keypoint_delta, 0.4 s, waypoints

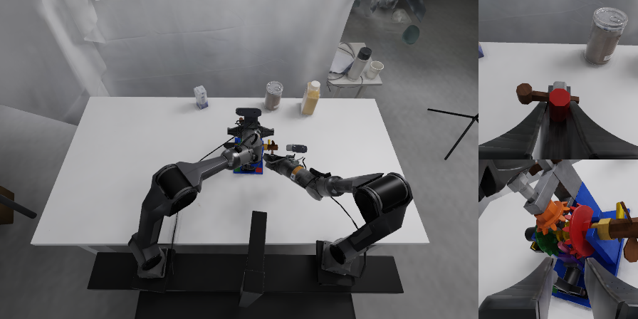R 126 804 506, -58 39 71, 76 57 31, 26. L 52 742 609, 2 50 87, 100 0 -2, 13. Camera 927, 1 85 52, 100 -2 0

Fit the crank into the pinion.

R500500501497497498504502501 L497511500490500500517500499
